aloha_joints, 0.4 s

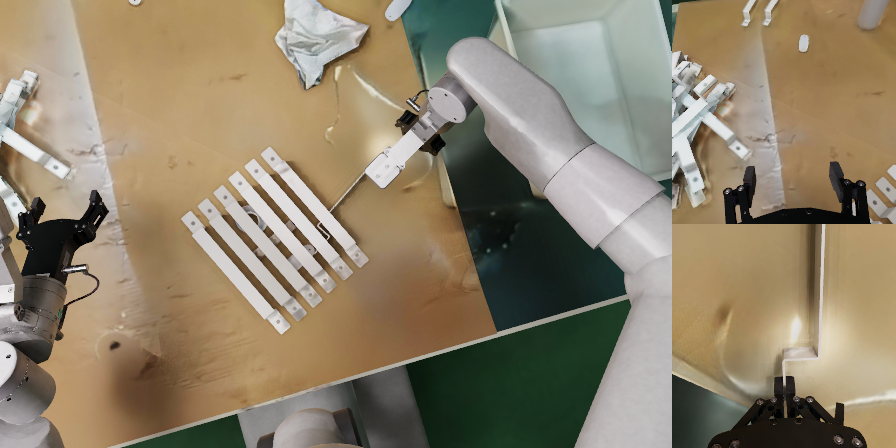R joints 61 47 -86 -66 -10 -13 67, 448 -302 30, -5 9 -99, 84 55 1, 2. L joints 7 20 2 -126 -30 61 11, 458 231 203, 80 -11 -60, -13 -99 0, 71. Camera 300 -80 874, 5 -6 -100, -27 -96 4
[0.121, 0.355, 0.043, -2.191, -0.517, 1.071, 0.189, 1.00, 1.067, 0.813, -1.498, -1.144, -0.173, -0.230, 1.169, 0.03]

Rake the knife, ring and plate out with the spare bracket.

[0.121, 0.355, 0.043, -2.191, -0.517, 1.071, 0.189, 1.00, 1.048, 0.809, -1.512, -1.342, -0.196, -0.024, 1.176, 0.00]
